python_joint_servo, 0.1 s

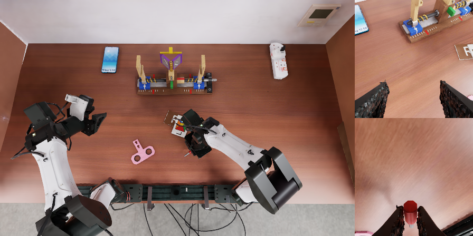R joints 39 93 51 -49 -12 94, 176 -62 53, -14 16 -98, -82 -57 3, 11. L joints 34 71 55 -49 46 51, 288 299 211, 64 -43 -64, -48 -87 9, 51. Camera 38 5 903, 31 0 -95, 0 -100 0
right.servo_j([0.674, 1.621, 0.891, -0.853, -0.218, 1.638])
right.gripper.move(0.011)
left.servo_j([0.588, 1.240, 0.961, -0.864, 0.798, 0.886])
left.gripper.move(0.051)

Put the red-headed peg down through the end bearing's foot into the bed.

right.servo_j([0.672, 1.597, 0.935, -0.895, -0.222, 1.636])
right.gripper.move(0.000)
left.gripper.move(0.052)
